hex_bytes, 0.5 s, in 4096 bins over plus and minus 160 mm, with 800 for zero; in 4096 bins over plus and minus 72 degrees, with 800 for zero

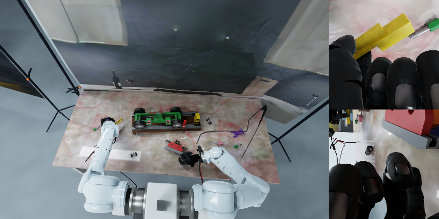R 125 1236 406, -40 73 56, 89 17 42, 38, tips -37 -117 202, -11 -165 192, -6 -127 125, 12 -123 117, 18 -112 91. L -392 1204 628, 22 96 17, -70 3 72, 11, tips 0 135 206, 11 144 192, 4 121 123, 13 120 110, 29 119 94. Camera 1274, 0 84 54, 100 0 0

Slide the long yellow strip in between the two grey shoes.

A017606406F17A3AD0AF482E7D580182582F7E78008008008008008008008008004BF42E4FC8BE791947FFF800800800800800800800800800800800800800800800
